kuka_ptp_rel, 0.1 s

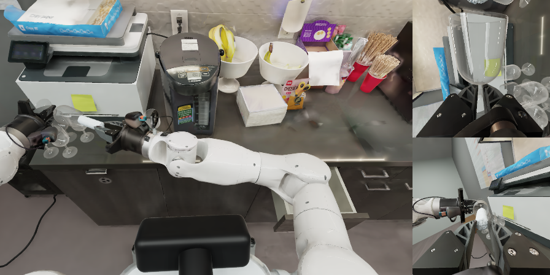R joints -23 -71 10 -103 87 5 -19, 436 263 249, 44 90 -7, 85 -43 -31, 15. L joints -3 11 8 -111 5 4 -13, 512 426 239, 94 -10 -32, -31 9 -95, 7. Camera -5 1 756, 61 -6 -79, -5 -100 4

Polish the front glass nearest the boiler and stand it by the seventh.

R: PTP_REL {A1 -1.39, A2 -0.20, A3 1.19, A4 0.06, A5 3.26, A6 -0.76, A7 -0.26}
R: GRIP(0.0)
L: PTP_REL {A1 -0.03, A2 0.25, A3 -0.12, A4 -0.81, A5 0.00, A6 0.57, A7 -0.18}
L: GRIP(0.0)
